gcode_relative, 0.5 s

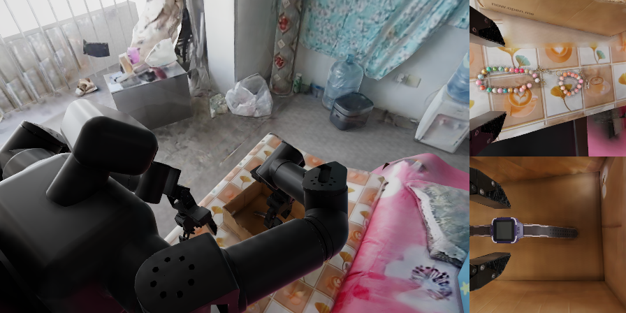R 474 -155 83, 1 0 -100, 98 -22 1, 40. L 259 8 53, -3 -42 -91, -100 9 -1, 61. Camera -53 -360 963, 57 43 -70, 60 -80 0

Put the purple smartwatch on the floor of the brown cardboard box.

T1 G91 G1 X1.1 Y-0.8 Z-49.9 A-0.1 B-0.1 C0.0 S0.0
T2 G91 G1 X-3.3 Y-14.2 Z-25.9 A0.5 B0.5 C-2.3 S60.0
